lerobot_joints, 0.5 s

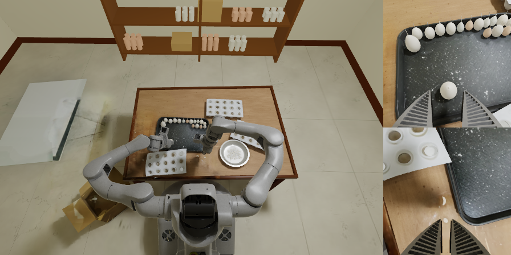R joints 42 -40 -94 -115 100 -79 -12, 419 -57 95, 8 12 -99, 95 -30 4, 14. L joints -13 75 75 -130 -125 40 57, 510 190 88, 47 -11 -87, -25 -97 -1, 53. Camera -145 17 1382, 51 1 -86, -1 -100 -1
{"right_j1.pos": 42.4, "right_j2.pos": -39.6, "right_j3.pos": -94.2, "right_j4.pos": -114.8, "right_j5.pos": 99.5, "right_j6.pos": -78.6, "right_j7.pos": -11.5, "right_grip.pos": 12, "left_j1.pos": -13.4, "left_j2.pos": 74.7, "left_j3.pos": 74.6, "left_j4.pos": -129.9, "left_j5.pos": -124.6, "left_j6.pos": 39.7, "left_j7.pos": 56.9, "left_grip.pos": 44}

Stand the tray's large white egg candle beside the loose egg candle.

{"right_j1.pos": 47.2, "right_j2.pos": -18.1, "right_j3.pos": -106.7, "right_j4.pos": -95.0, "right_j5.pos": 98.0, "right_j6.pos": -75.5, "right_j7.pos": -2.2, "right_grip.pos": 13, "left_j1.pos": -22.1, "left_j2.pos": 64.2, "left_j3.pos": 74.1, "left_j4.pos": -111.6, "left_j5.pos": -115.0, "left_j6.pos": 63.1, "left_j7.pos": 44.6, "left_grip.pos": 45}
